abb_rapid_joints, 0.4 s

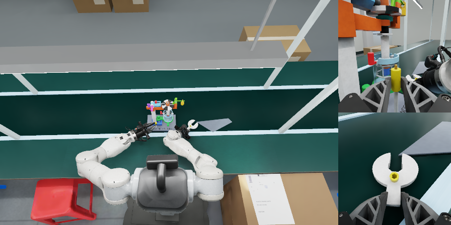R joints -61 -79 31 -64 68 -12 -79, 498 -176 7, 58 -56 -59, -69 -72 0, 20. L joints 42 -39 1 -77 -64 -36 -23, 473 71 154, 50 -87 -6, -87 -50 0, 12. Camera -152 -30 1395, 50 0 -86, -2 -100 -1
T_ROB_R: MoveAbsJ [-60.8,-79.2,31.3,-63.5,67.5,-12.4,-79.0], vmax, fine, tool0;
T_ROB_R: g_MoveTo 20.2;
T_ROB_L: MoveAbsJ [42.4,-38.8,1.5,-77.5,-64.5,-36.1,-22.7], vmax, fine, tool0;
T_ROB_L: g_MoveTo 12.2;

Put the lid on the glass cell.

T_ROB_R: MoveAbsJ [-60.6,-74.5,32.0,-76.8,68.3,-6.7,-86.5], vmax, fine, tool0;
T_ROB_R: g_MoveTo 0.0;
T_ROB_L: g_MoveTo 0.0;
